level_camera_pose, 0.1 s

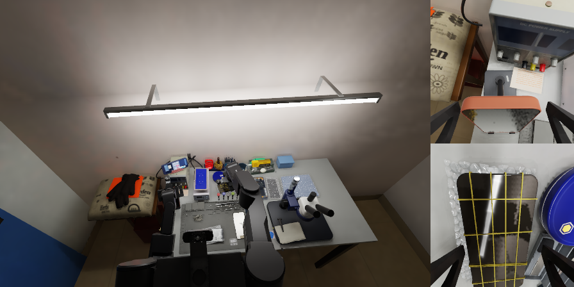R 80 1166 734, -8 99 9, -32 -11 94, 91. L -291 1075 626, -14 79 59, 97 -1 24, 99. Camera 1196, -1 72 70, 100 2 0
R520792434492599509468489594091 L427769406486579559597499524099

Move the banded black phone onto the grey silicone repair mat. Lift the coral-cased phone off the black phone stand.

R521793433493599508468490594091 L427769406485579560597500524099
